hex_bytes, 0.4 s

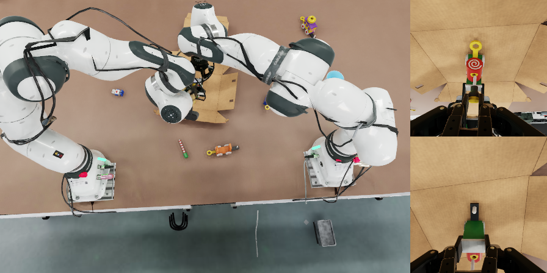R -48 1078 623, -9 94 -33, 97 0 -24, 38. L -65 1029 571, 16 71 69, -97 -1 24, 19. Camera 1139, -1 95 31, 100 1 0

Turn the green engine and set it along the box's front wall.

800800800800800800FFF80E805815800800800FFF
